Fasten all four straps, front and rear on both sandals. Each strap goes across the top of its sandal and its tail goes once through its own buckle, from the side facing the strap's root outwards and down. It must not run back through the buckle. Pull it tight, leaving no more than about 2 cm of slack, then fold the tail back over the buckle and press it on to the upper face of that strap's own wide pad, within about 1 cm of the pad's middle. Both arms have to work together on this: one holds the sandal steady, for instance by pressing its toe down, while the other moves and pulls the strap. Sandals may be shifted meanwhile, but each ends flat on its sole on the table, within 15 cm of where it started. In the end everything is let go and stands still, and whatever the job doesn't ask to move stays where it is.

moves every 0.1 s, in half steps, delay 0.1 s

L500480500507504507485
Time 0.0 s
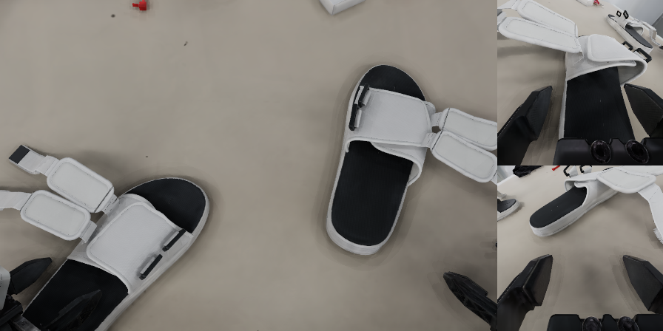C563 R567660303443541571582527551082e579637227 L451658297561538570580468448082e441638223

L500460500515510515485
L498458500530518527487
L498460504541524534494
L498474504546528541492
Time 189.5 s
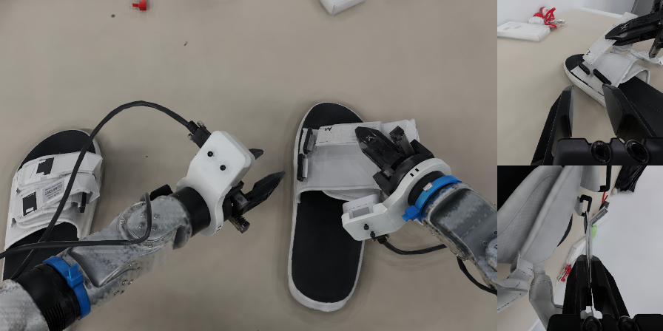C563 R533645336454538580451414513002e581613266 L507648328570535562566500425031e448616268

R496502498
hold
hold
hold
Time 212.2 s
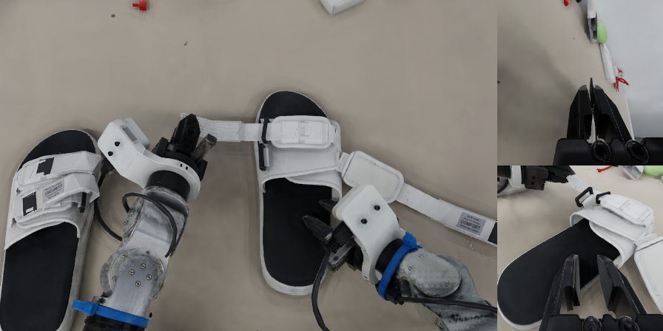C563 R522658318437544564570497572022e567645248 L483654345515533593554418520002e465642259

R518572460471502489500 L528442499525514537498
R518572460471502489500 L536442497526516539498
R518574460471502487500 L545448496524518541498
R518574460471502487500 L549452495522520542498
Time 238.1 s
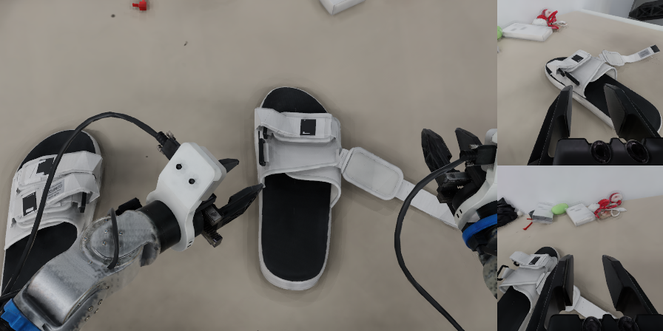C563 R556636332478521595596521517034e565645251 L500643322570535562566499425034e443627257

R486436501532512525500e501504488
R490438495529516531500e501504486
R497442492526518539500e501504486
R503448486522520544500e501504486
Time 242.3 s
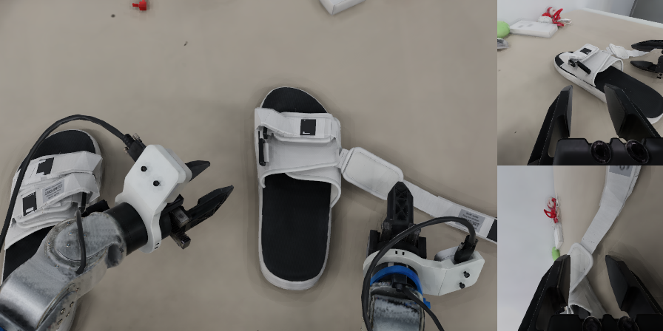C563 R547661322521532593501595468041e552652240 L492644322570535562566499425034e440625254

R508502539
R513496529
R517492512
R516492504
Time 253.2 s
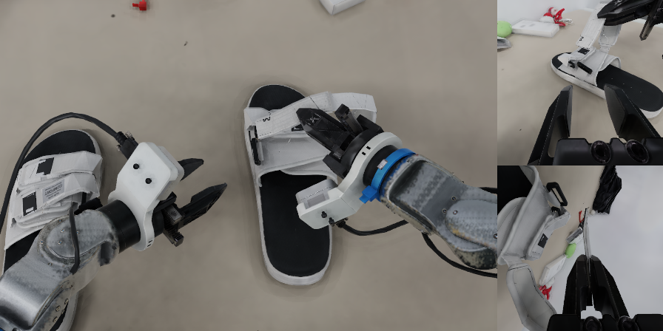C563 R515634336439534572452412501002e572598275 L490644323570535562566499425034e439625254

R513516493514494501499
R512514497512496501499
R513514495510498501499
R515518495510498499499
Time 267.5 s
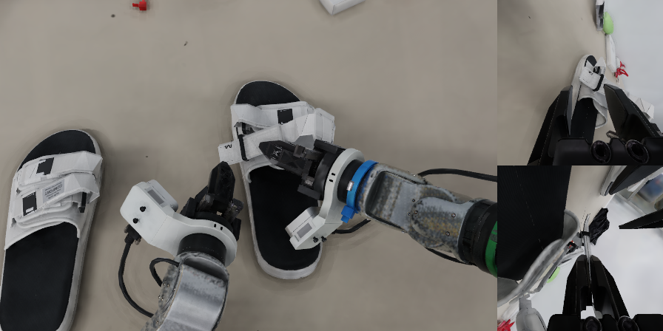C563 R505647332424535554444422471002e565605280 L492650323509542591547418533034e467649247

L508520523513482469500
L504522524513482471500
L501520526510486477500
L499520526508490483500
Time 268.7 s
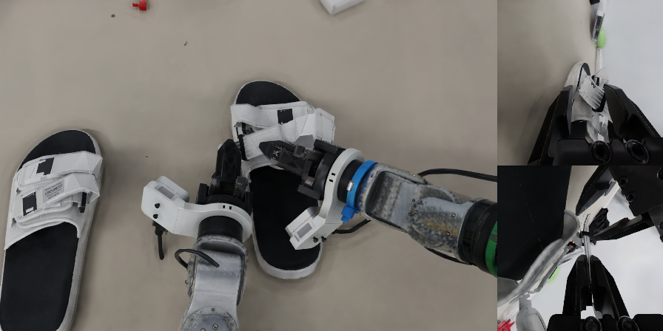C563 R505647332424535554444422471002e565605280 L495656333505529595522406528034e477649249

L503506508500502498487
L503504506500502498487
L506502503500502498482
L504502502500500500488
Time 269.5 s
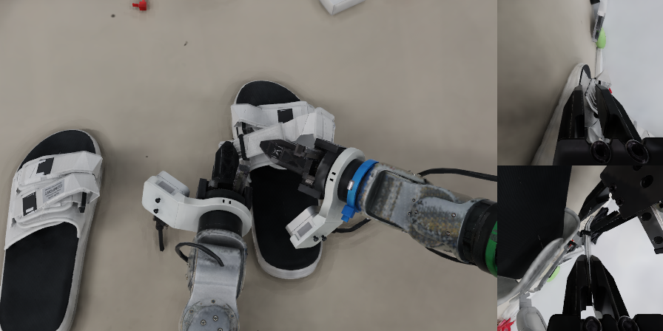C563 R505647332424535555444423471002e565605280 L494657335505529595521406528012e477648250

L502500500500500500488
L502500500500500500488
L502504498498500500494
L500508498496500500495
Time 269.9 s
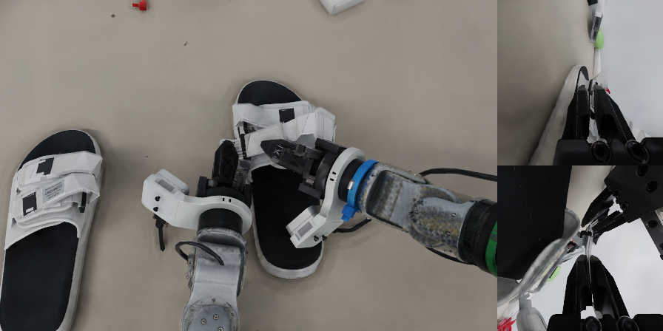C563 R505647332425535555443423472002e565605280 L494656335505528596521406526005e478648251

L502506498
L500506498
L500504498
L500504498
L500504498
L500504498
L500504498
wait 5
R498498500500500500514
R498496500500500500507
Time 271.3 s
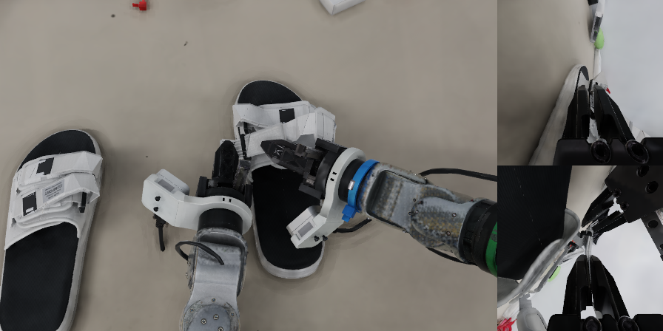C563 R505647332424535555443423472002e565605280 L495656335505528596521406526005e478648251

R508492499500502498506
R520486502502504496500 L498492502
R526482497500506498500 L500490504
R531482491498506500500 L498492504
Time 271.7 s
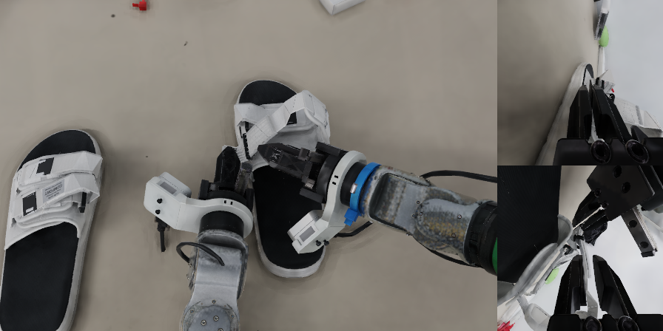C563 R506645330423535553445421472011e566603279 L495657335506531595521407529002e478648250

R531484487490510503500 L498494502
R531486487483514508500 L498494502
R527488489474520516500 L498494502
R525490490468524519500 L498496502
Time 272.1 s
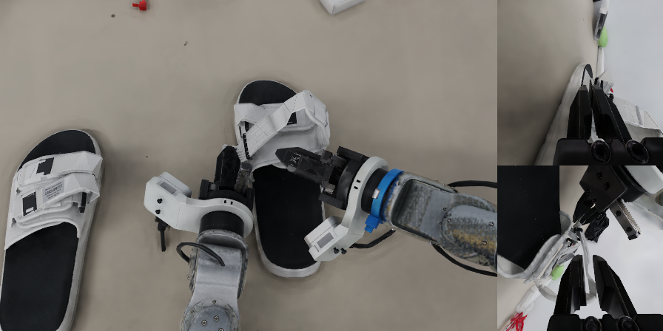C563 R510643327424536554447417480011e571601276 L495657335506531595521407529002e478648250

R519498490459528524500 L500496502
R519506492453530528500
R517508494449532529506
R517506494449534529506
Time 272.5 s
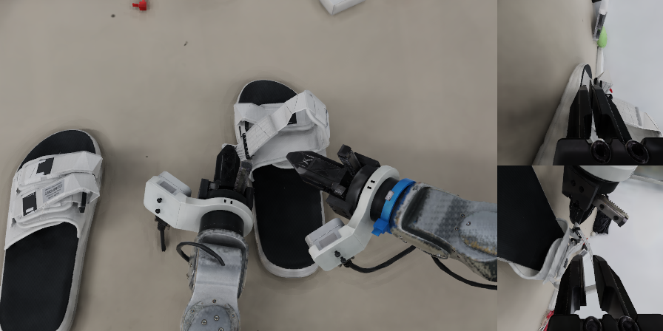C563 R513642325427538556460409509013e575600273 L495657335505530595521406528002e478648251

R517506494449534529505
R517508492449534529500
R517508494449532529500
R517508492447532529500
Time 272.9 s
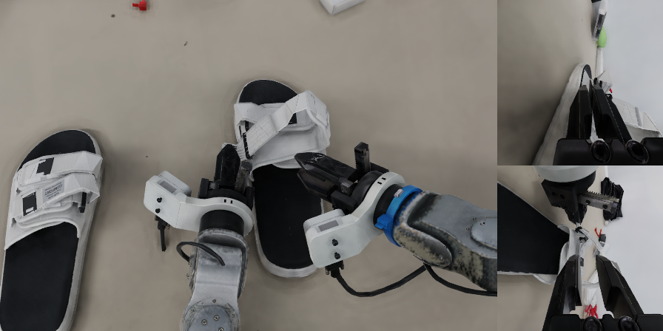C563 R515642324430542558482411542019e577600271 L495657335505530595521406528002e478648251

R515510491447530529500
R513512491445530529500
R509516493445528527500
R507516493443526527500
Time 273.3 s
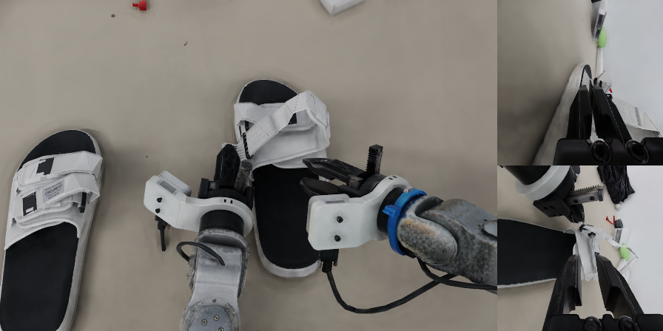C563 R517643323432547556507428569019e578601270 L495657335505530595521406528002e478648251

R501522492443524527500
R497524494441522526500
R494526495441520526500
R494526497441520526500
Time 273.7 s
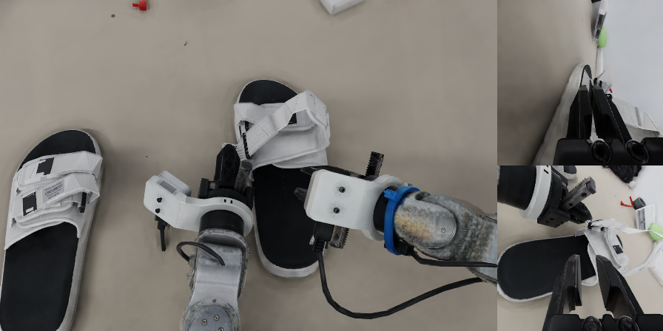C563 R516646322431554548527457586019e577602271 L495657335505530595521406528002e478648251

R496530498447518525500
R496534500452516521500
R500540498462512516500
R504544496469510513500
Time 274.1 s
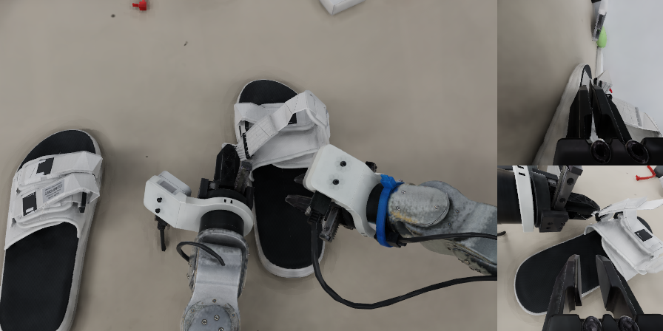C563 R514653322428557539540489591019e575606273 L495657335505530595521406528002e478648251

R511552493481506508500
R511554493489504507500
R519566486494502501500
R533586475491500493500
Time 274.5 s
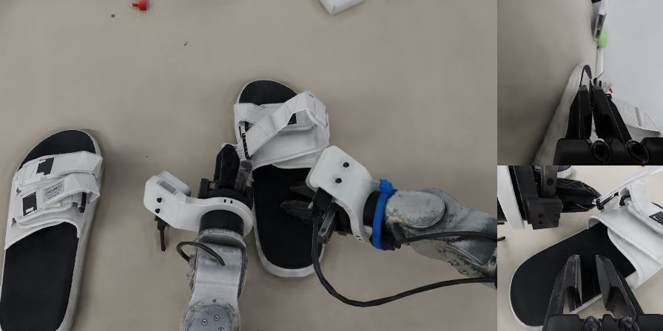C563 R514658322424553537544501590019e574611274 L495657335505530595521406528002e478648251

R533582471487500487500
R535578471482500480500
R535578469478502478500
R537578467478502478500
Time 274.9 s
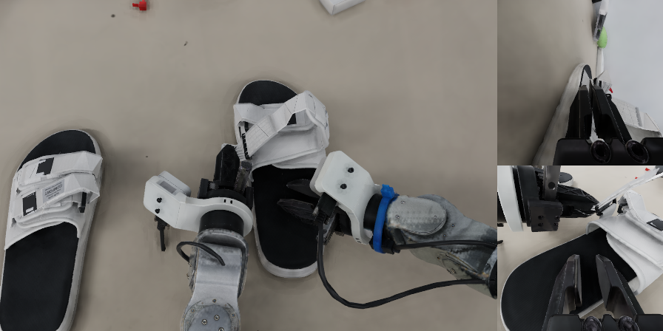C563 R513658323419544539543498590019e573614273 L495657335505530595521407528002e478648251

R537578467478502478500
R535578467478502478500
R537578469476502478500
R537578469476502478500
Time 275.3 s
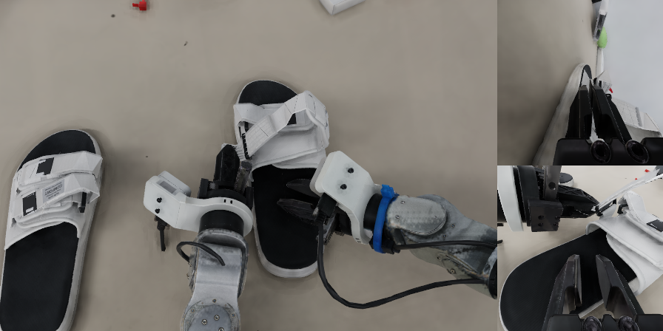C563 R513658323419544539542498591019e573614273 L495657335505530595521407528002e478648251

R537578467476504478500
R537578467476504478500
R537578467476504478500
R537578467476504478500 L486502497
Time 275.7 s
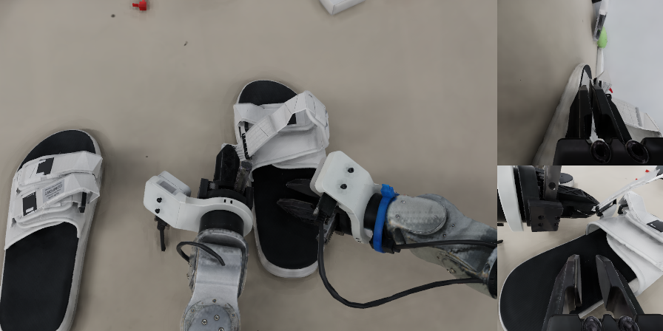C563 R513658323419544539542498591019e573615273 L495657335505530595521407528002e477648251

R537578467476504478500 L472502495
R537578467476504478500 L465502493500502504499
R537578467476504478500 L459502490497502510499
R539578470476504476500 L455502490492502517499
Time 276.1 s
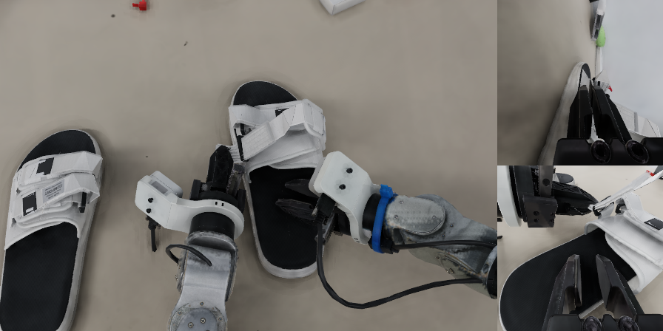C563 R512658323419543539542498591019e573615273 L492656334508529595525407526002e474649250

R541578470476504476500 L453502489490504521498
R543578470476504476500 L455500488490506525498
R543578470476504476500 L455498486489506529498
R545578470476506476500 L459498486487508531498
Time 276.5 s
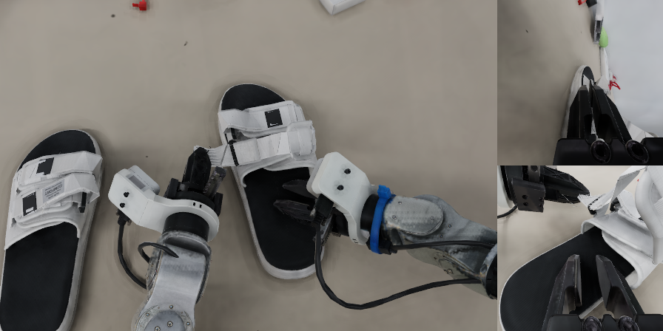C563 R511658323418543538541498591019e573615273 L486655333508533594540412527002e467648249

R545578470476506476500 L455498488487508533498
R547578472476506476500 L455494488489506529499
R549578473476506476500 L457492488492504525498
R549578473476506476500 L471496493494502516498
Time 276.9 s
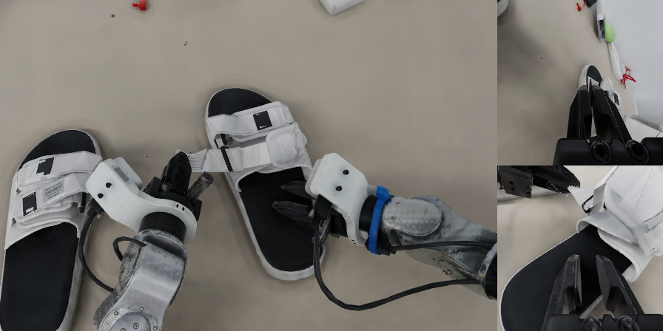C563 R511658323418543538541498591019e573615273 L480653330508539592559424528002e459646249

R549578473476506476500 L472498495493500511498
R549578473476506476500 L468496495495498510499
R549578473476506476500 L464494495495496510499
R549578473476506476500 L468496497495496506499
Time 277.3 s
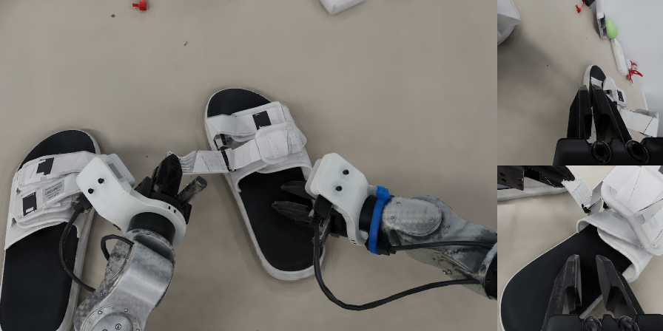C563 R511658323418543538541498591019e573615273 L477651329508542590566430527002e455644249

R549578473476506476500 L470498497496494502499
R549578473476506476500 L470496495498494500499
R549578473476506476500 L468494495498494500499
R549578473476506476500 L468496495498494500499
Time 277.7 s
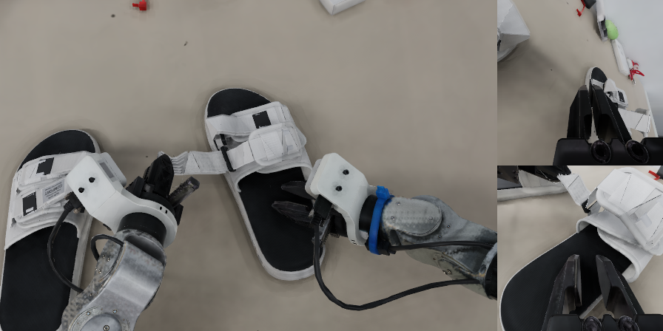C563 R511658323418543538541498591019e573615273 L475650328507543590568431527002e453643249

R549578473476506476500 L474500497496494498499
R549578473476506476500 L476502500496492498499
R549578473476506476500 L478504500498492500499
R549578473476506476500 L478504500498492500499
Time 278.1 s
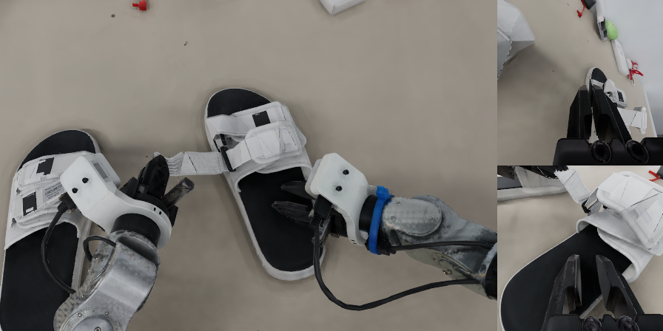C563 R511658323418543538541498591019e573615273 L474650328508543590567431527002e452643248

R549578473476506476500 L478502500498492500499
R549578473476506476500 L480502500498494500499
R549578473476506476500 L482502500498494500499
R549578473476506476500 L486502501
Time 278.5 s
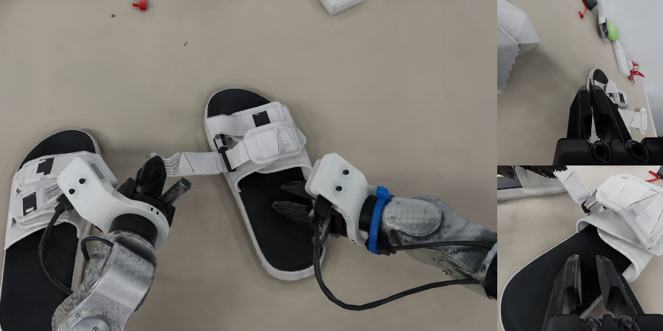C563 R511658323418543538541498591019e573615273 L473650328507543590567431528002e452643248

R549578473476506476500 L490502501
R549578473476506476500 L492502501
R549578473476506476500 L494502501
R549578473476506476500
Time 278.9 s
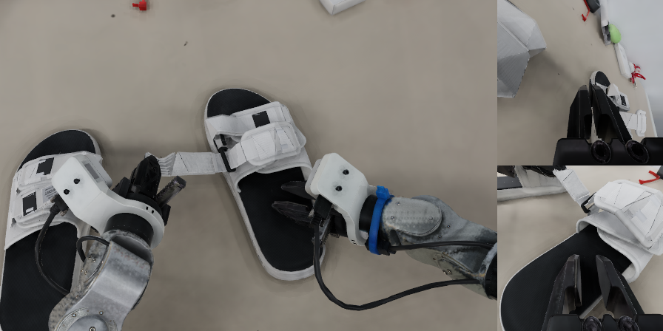C563 R511658323418543538541498591019e573615273 L472650328505544590566431530002e452642248

R549578473476506476500
R549578473476506476500
R549578473476506476500
R538556478476506476500
R530532485476506476500
R530516485480514480500
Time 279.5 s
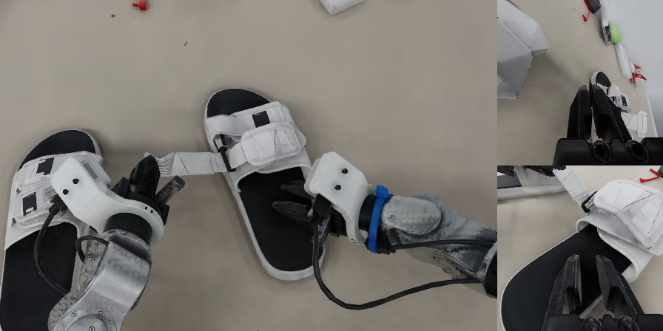C563 R511658323419546537541499591019e573614273 L472650328505544590566431530002e452642248

R528500485485520489500
R526490484490526497508
R517476486496530502508
R513470487503538508509
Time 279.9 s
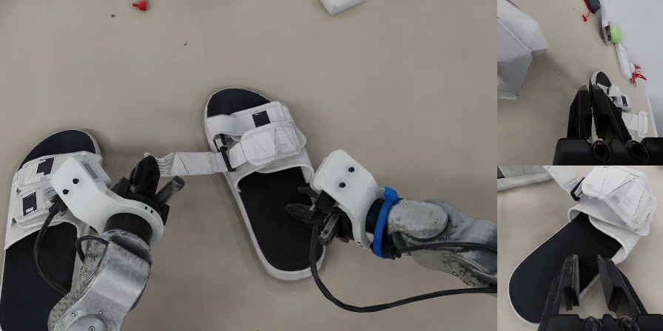C563 R516657322429554545554501584025e576610272 L472650328505544590566431530002e452642248

R513470487509544511506
R515480489511550509500
R515480491513552507500
R511486495514554503500
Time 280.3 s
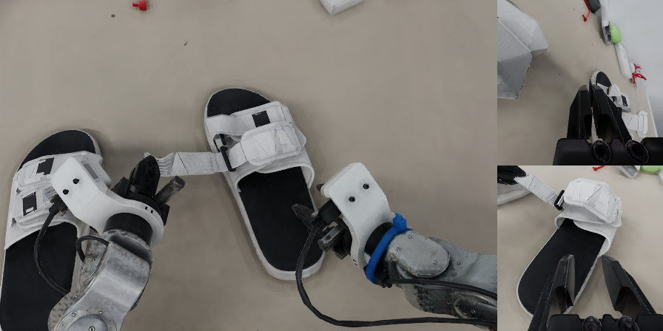C563 R519654320441549564573499568032e579610268 L472650328505544590566431530002e452642248

R509492495514554501500
R510496497514554499500
R514498499516556498500
R508496501512534499500
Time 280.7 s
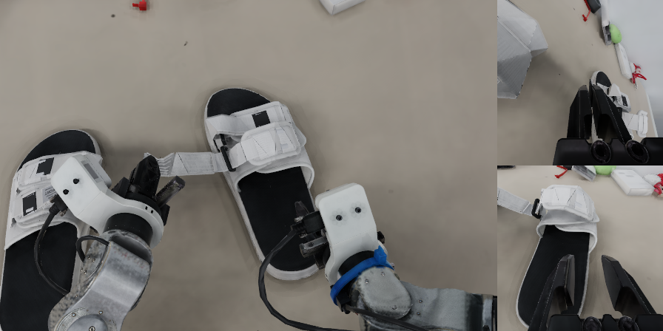C563 R522653319471542586594496534032e576617270 L472650328505544590566431530002e452642248

R508496503508514499500
R510496503
hold
hold
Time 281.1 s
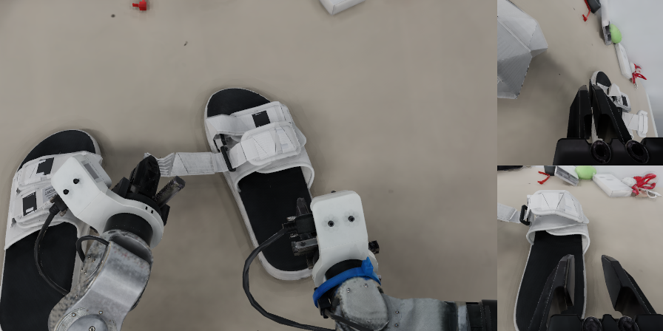C563 R523652319481538590597494523032e573621271 L472650328505544590566431530002e452642248

hold
hold
hold
hold
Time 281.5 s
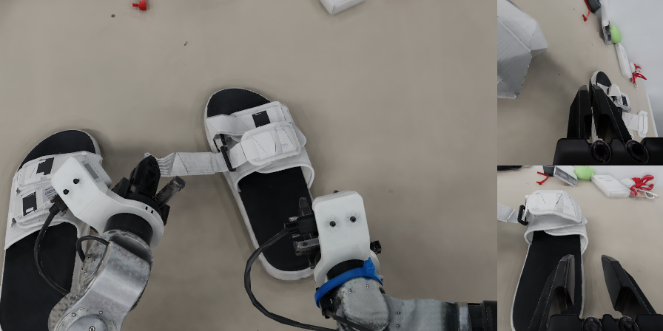C563 R523652319482538591597494522032e573621271 L472650328505544590566431530002e452642248

hold
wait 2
R498510520
R495518536500498500500
R499516532
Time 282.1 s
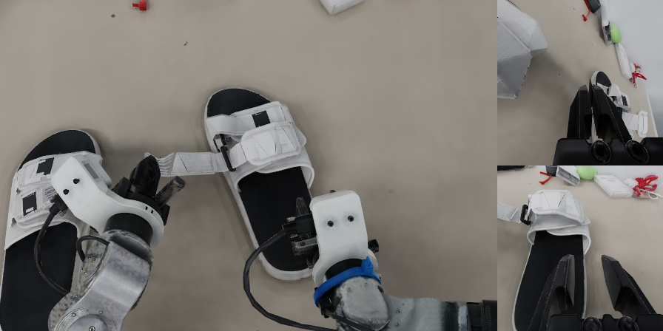C563 R522653320480538590597494524032e573622271 L472650328505544590566431530002e452642248

R499512530
R497510530
R497510532
R499506528
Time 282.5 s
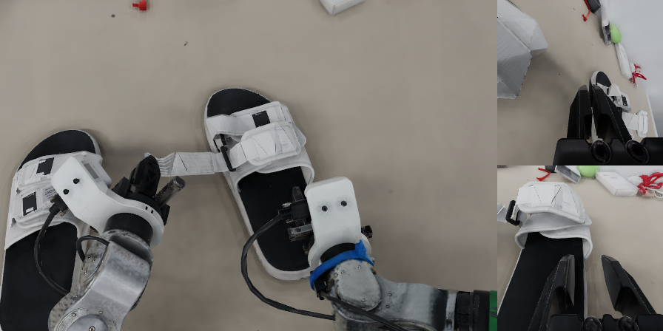C563 R522656325479538590597493525032e571623272 L472650328505544590566431530002e452642248

R497504526500500502500
R496502522
R498504520
R498506518500500500495
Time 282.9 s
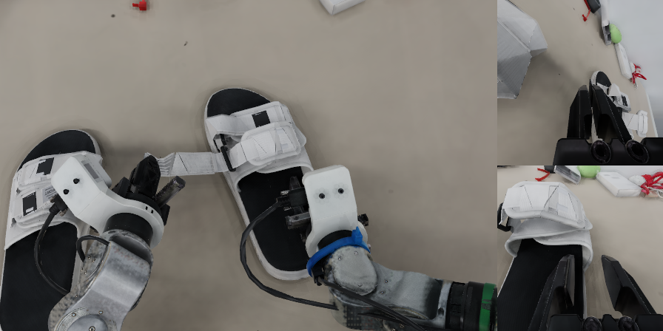C563 R521657329479538590597494525032e569623273 L472650328505544590566431530002e452642248

R498506518500502498495
R501506512498502498488
R503506506498502498490
R506506505498502498486
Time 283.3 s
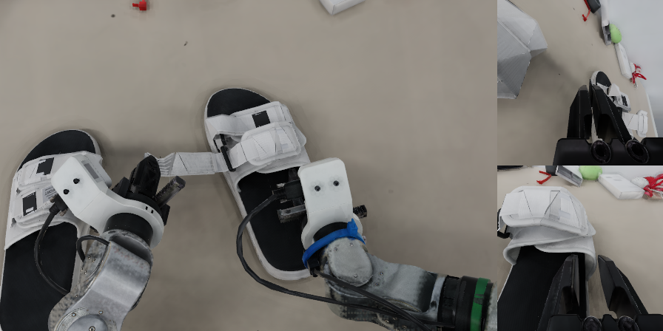C563 R520657331478537590596495526023e568624273 L472650328505544590566431530002e452642248

R506506505498502498491
R504506502
R502504500
R502504500
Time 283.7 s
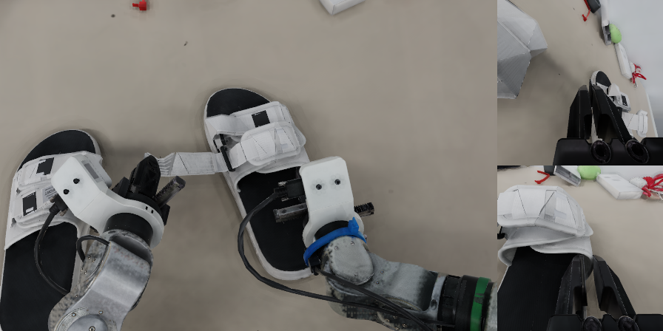C563 R520657332478537590597494525010e568624273 L472650328505544590566431530002e452642248

R502504500
R502504500498500498490
R502504500500500498490
R502504498500500498492
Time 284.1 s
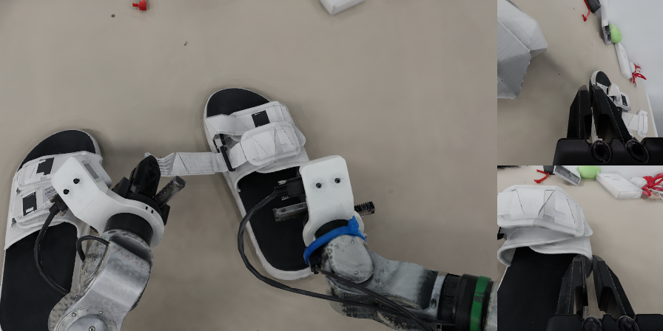C563 R521657332479537590597494525009e568624273 L472650328505544590566431530002e452642248

R500502498500500500492
R500504498498500500492
R500504498
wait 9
R507504495500506500492 L506502499
R515502491500512500492 L510504497502502498499
R521502486500516500492 L514506497502502496499
R524504484498516500492 L514506499502504496499
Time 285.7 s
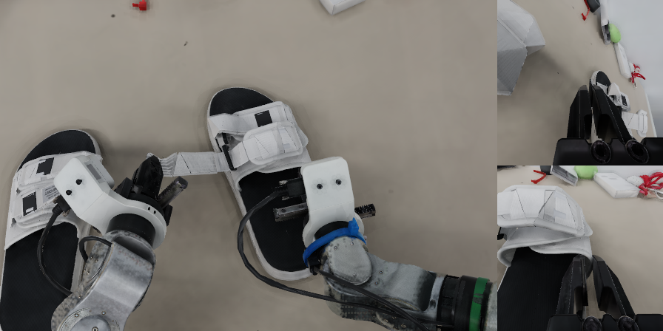C563 R521657331482537591597495522009e568624273 L473650328506543590566430529002e452643248

R526504484498516498492 L514504499
R525504486498518498492 L512506501502504498499
R527504487500518498493 L512506501
R529504487500520498493 L510506503502502498499
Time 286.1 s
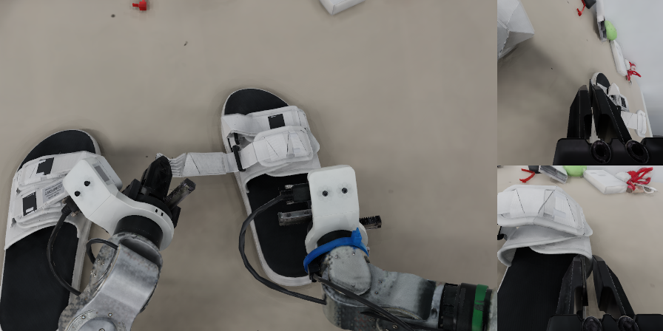C563 R524657329489538592599495514009e568625272 L476650328509541590565428526002e453643248

R530504485500520498493 L508504503500502498499
R530506485498520498493 L508504505500502498499
R527506487498518498493 L508502505500502498499
R525508486498516498493 L508504505502502496499
